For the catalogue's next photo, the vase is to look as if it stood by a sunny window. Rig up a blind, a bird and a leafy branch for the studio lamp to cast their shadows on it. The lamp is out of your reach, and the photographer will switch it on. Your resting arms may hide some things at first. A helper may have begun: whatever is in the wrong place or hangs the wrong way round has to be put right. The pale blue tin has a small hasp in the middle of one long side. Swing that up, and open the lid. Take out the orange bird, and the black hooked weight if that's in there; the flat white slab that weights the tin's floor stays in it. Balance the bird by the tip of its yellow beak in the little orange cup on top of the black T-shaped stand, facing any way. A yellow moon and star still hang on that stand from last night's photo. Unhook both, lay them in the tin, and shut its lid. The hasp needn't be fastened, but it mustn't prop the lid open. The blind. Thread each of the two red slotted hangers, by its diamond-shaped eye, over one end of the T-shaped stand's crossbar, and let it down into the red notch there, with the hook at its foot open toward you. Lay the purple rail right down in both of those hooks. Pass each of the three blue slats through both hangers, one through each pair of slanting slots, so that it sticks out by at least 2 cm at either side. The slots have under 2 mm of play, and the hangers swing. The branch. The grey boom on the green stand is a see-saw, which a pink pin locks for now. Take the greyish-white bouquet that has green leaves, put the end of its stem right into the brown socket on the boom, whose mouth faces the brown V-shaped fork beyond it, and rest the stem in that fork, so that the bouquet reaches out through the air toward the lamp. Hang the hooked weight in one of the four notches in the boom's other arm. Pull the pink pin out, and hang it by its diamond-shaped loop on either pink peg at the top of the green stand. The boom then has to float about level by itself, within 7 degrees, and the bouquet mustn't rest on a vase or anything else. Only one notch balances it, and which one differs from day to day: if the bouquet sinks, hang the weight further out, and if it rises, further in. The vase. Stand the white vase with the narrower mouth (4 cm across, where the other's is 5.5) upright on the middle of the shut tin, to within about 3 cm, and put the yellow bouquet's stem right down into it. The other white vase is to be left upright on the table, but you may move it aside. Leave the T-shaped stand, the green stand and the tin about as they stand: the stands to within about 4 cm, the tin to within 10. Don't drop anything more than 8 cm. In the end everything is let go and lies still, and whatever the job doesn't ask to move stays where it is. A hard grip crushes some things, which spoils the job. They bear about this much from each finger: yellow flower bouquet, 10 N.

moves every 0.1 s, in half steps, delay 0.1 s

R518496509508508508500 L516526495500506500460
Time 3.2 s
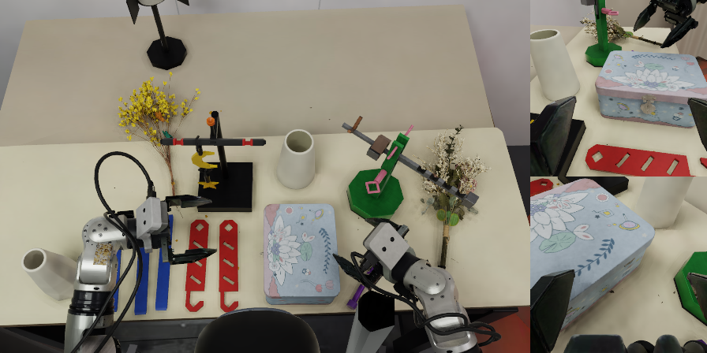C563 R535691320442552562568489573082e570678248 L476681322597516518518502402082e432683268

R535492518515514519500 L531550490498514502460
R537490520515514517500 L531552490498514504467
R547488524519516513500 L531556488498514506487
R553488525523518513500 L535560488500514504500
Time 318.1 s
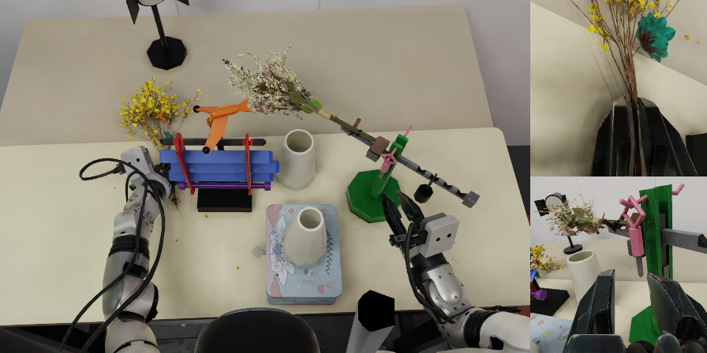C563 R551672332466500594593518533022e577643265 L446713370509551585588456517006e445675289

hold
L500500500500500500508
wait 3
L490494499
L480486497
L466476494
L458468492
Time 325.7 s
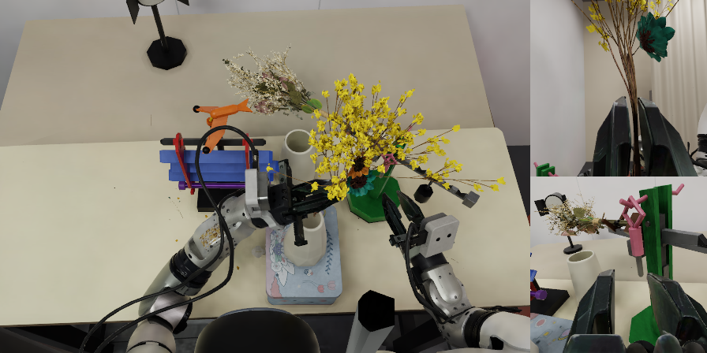C563 R551672332466500594593518533022e577643265 L523634317583444503505503400006e457682287

L486550501
L490550498
L490552498
L494536498
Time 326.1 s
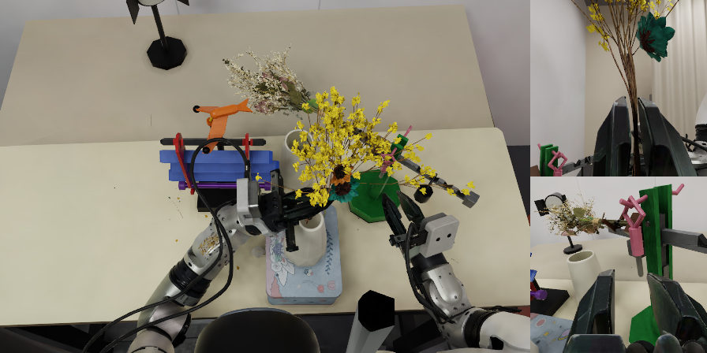C563 R551672332466500594593518533022e577643265 L521642317581442504506500400006e456686283

L494534498
L496534496
L496538498
L498526496
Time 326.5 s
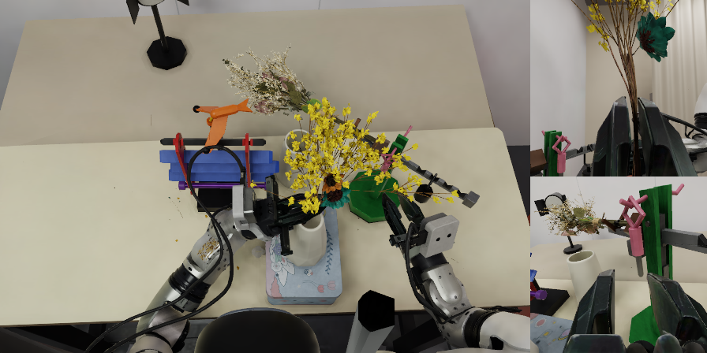C563 R551672332466500594593518533022e577643265 L519647318581442504506501400006e456688281

L498522496
L498522494
L498524496
L500524496
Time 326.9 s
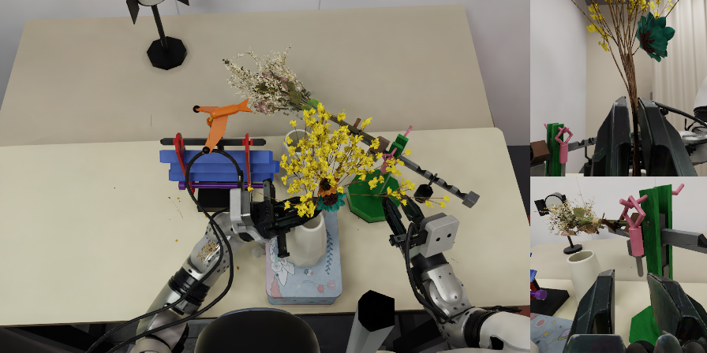C563 R551672332466500594593518533022e577643265 L518650318581441504506501400006e456689280

L500524496
L500524494
L500518494
L502512494
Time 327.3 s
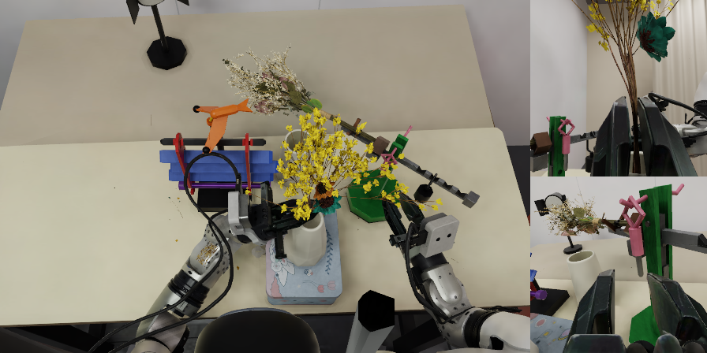C563 R551672332466500594593518533022e577643265 L517653318581442504506501400006e456689279

L504510494
L504508494
L504508494502502504540
L504508494502502504540
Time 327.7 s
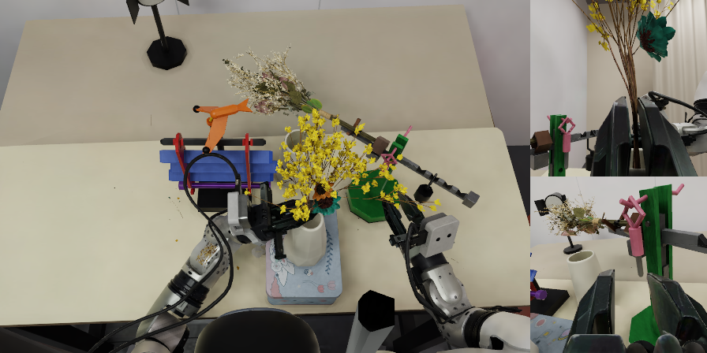C563 R551672332466500594593518533022e577643265 L517653318581442504506501400013e456690279

L504506494502502502540
L502504496500500502521
L500502498500500500508
hold
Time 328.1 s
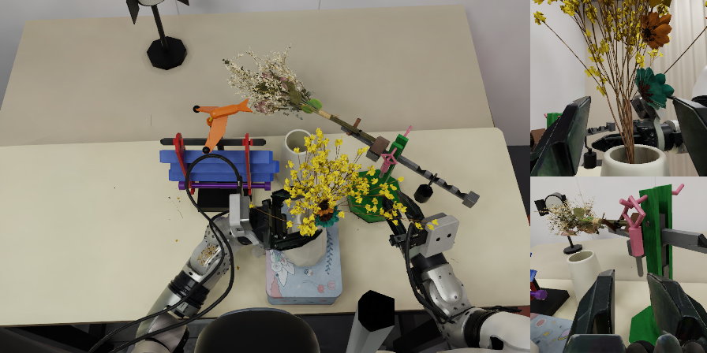C563 R551672332466500594593518533022e577643265 L517654317582443503505502400059e455690279

hold
hold
hold
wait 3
L476516501
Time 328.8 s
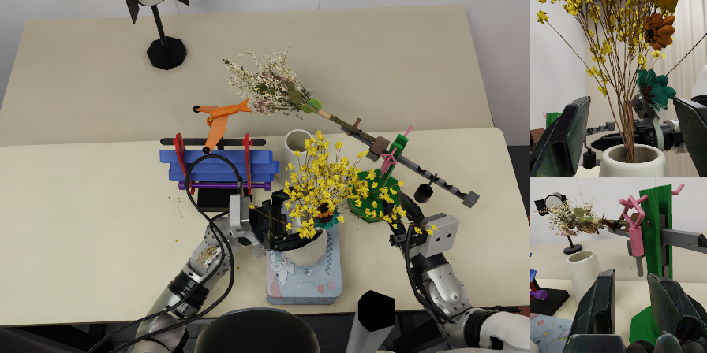C563 R551672332466500594593518533022e577643265 L517654317582443503505502400060e455690278

L454534500
L436542503500498500500
L430540502
L452524502
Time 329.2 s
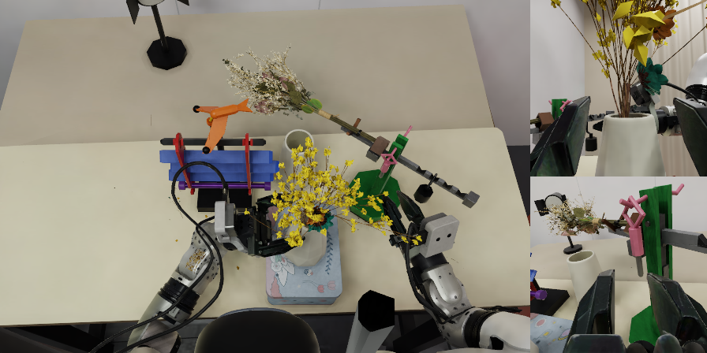C563 R551672332466500594593518533022e577643265 L510660317583444503505502400060e451691275

L452526506499492510500
L445536511499486520500
L449532509499488520500
L452532508499488522500
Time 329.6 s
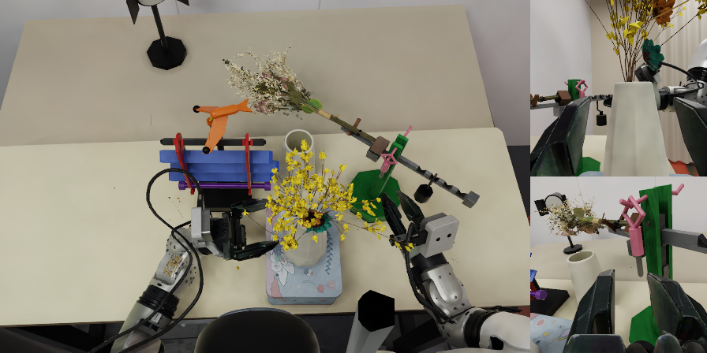C563 R551672332466500594593518533022e577643265 L501667318587451508510502401060e445690272

L443538509497484528500
L454530508497486522500
L453530510497486522500
L445536511497484528500
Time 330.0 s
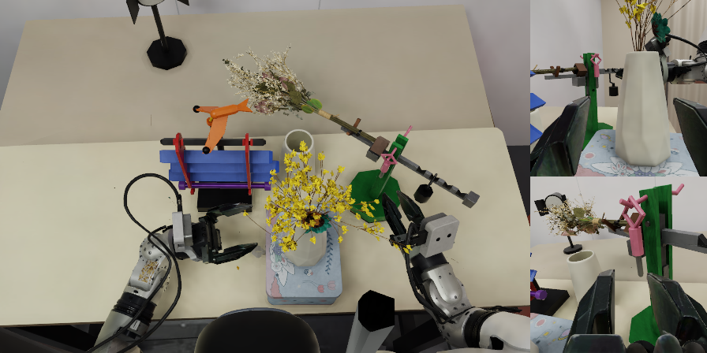C563 R551672332466500594593518533022e577643265 L493673319592464515517502402060e438688268

L453530510497486524500
L456528508495488522500
L456526508495488522500
L451530510495486524500
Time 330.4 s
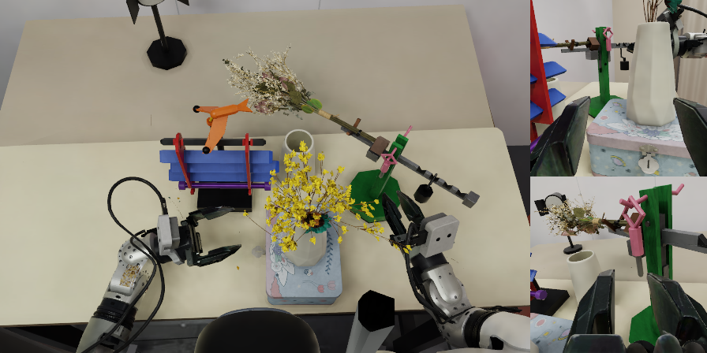C563 R551672332466500594593518533022e577643265 L485680320595479523524503403060e433685265

L470516508497490514500
L472514507497490512500
L470514506497490512500
L470514506497490512500
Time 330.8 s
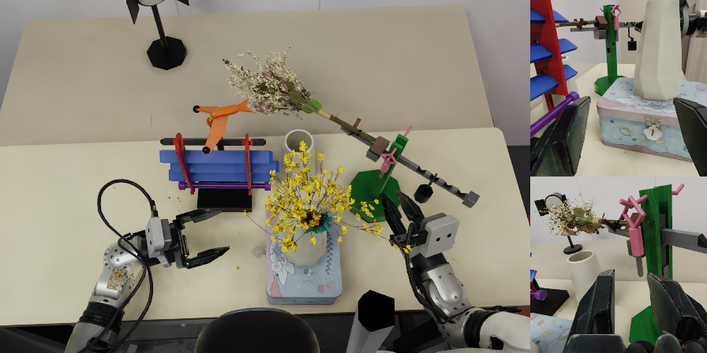C563 R551672332466500594593518533022e577643265 L480683321595489528528503404060e430683263

L474510507498492510500
L476510507498492510500
L476510507498492508500
L476510507498492508500
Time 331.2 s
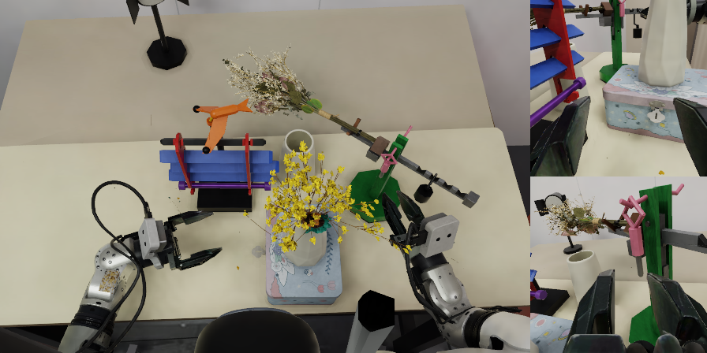C563 R551672332466500594593518533022e577643265 L477685321595495531531504405060e429682262

L476510507498492508500
L480506507498494508500
L486502505500494504500
L488500505
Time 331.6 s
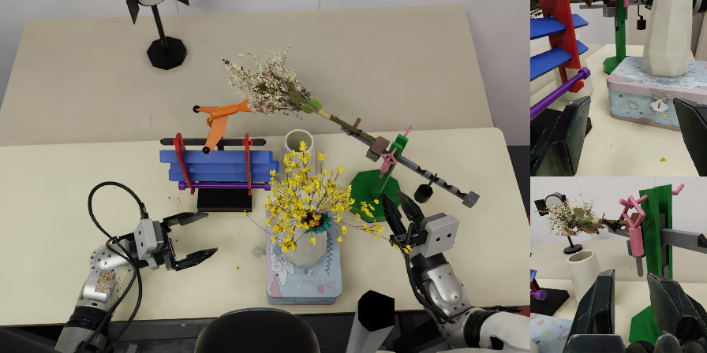C563 R551672332466500594593518533022e577643265 L475687321595499532532504405060e428681261

L490498505
L492498504
L492498504
L492498504
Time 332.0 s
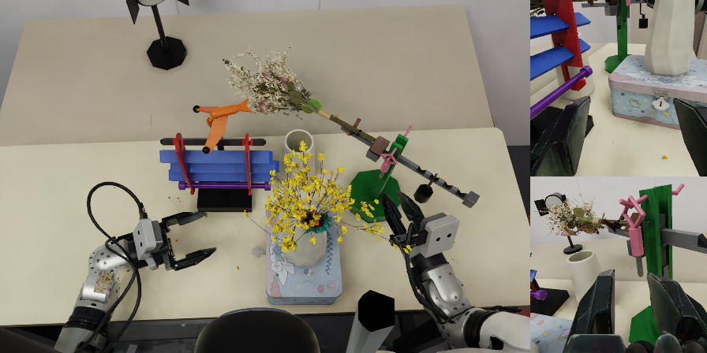C563 R551672332466500594593518533022e577643265 L474687322594500533533504406060e428681261

L494498502
hold
hold
hold
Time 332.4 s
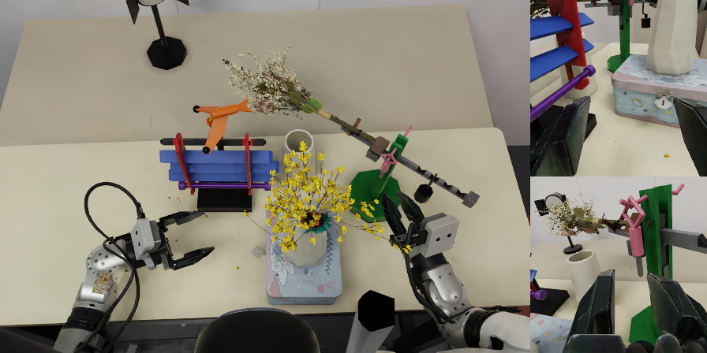C563 R551672332466500594593518533022e577643265 L473687322594500535535504406060e428681261

hold
hold
hold
hold
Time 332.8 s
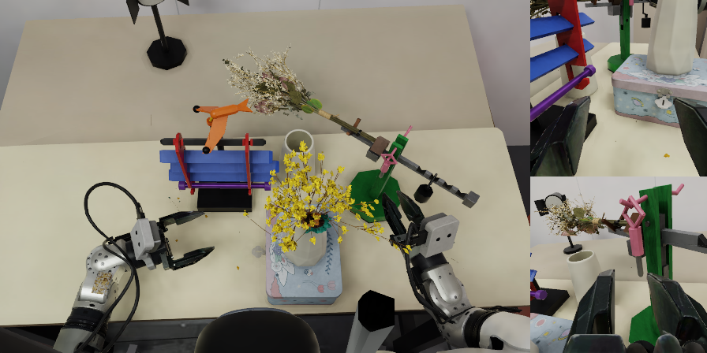C563 R551672332466500594593518533022e577643265 L473687322594500535535504406060e428681261

hold
hold
hold
hold
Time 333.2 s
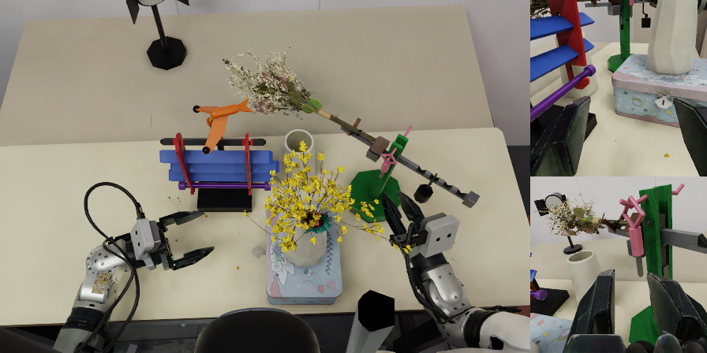C563 R551672332466500594593518533022e577643265 L473687322594500535535504406060e427681261

hold
hold
hold
hold
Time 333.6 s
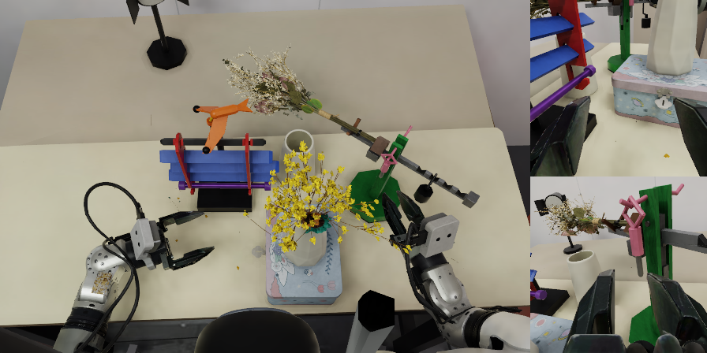C563 R551672332466500594593518533022e577643265 L473687322594500535535504406060e427681261

done
